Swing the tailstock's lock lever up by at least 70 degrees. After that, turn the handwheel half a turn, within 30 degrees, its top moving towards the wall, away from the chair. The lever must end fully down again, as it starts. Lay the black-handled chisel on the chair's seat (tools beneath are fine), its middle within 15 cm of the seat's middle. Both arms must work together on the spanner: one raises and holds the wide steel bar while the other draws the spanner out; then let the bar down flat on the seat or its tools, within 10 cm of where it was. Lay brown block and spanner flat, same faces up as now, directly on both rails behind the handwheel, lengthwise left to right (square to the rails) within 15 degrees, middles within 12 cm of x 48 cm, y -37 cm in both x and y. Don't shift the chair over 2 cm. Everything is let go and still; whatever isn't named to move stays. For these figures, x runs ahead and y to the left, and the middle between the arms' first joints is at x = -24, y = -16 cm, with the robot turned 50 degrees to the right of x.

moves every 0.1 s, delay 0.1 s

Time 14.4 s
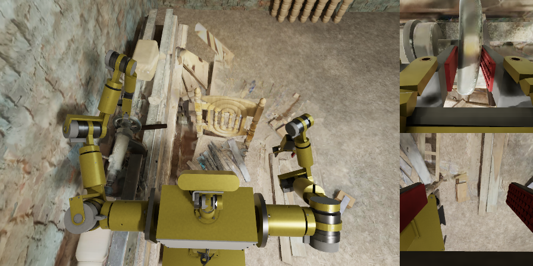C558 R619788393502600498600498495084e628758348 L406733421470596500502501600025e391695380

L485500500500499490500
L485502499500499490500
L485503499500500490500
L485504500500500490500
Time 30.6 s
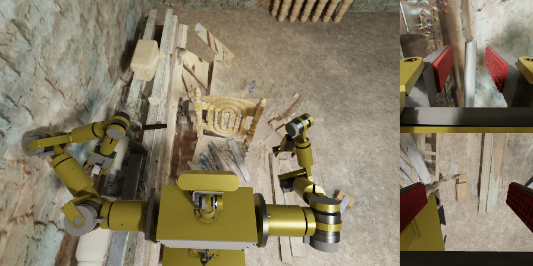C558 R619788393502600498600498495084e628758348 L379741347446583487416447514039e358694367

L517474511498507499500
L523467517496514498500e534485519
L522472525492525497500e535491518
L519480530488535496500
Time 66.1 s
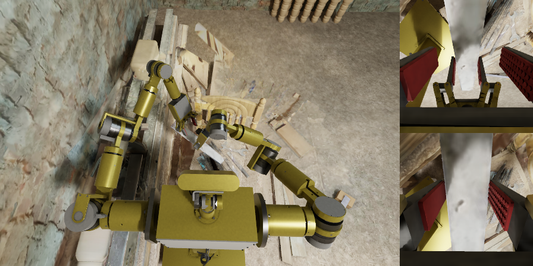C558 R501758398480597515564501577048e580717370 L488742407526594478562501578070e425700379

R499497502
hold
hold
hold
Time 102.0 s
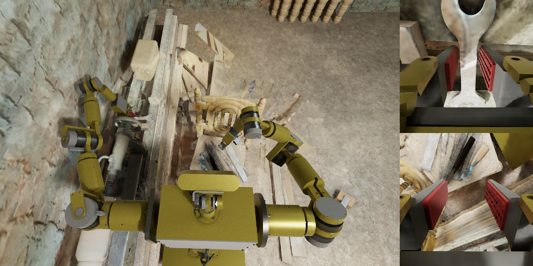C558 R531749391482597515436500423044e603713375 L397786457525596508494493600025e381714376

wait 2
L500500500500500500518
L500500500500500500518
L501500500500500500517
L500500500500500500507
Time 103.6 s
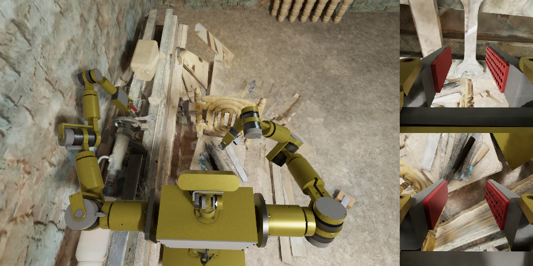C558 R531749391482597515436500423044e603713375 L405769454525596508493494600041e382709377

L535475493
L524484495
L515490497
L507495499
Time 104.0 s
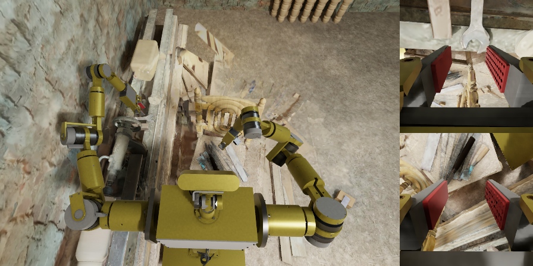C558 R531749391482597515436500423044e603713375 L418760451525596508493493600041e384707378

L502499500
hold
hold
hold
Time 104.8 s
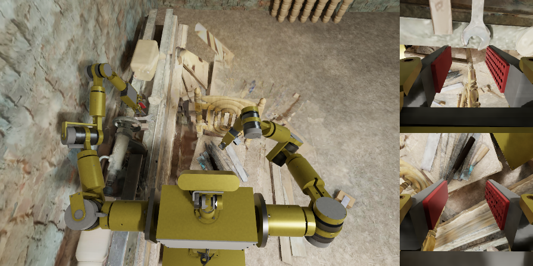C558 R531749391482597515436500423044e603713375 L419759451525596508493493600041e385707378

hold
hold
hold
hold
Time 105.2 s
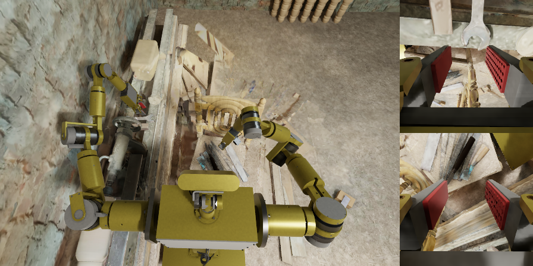C558 R531749391482597515436500423044e603713375 L419759451525596508493493600041e385707378

hold
hold
hold
hold
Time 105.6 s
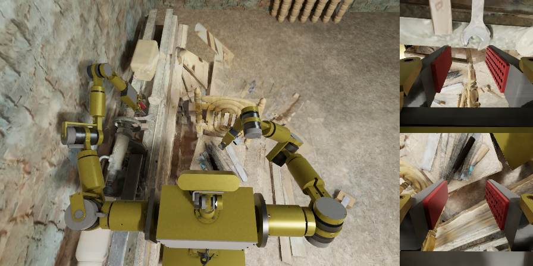C558 R531749391482597515436500423044e603713375 L419759451525596508493493600041e385707378

done
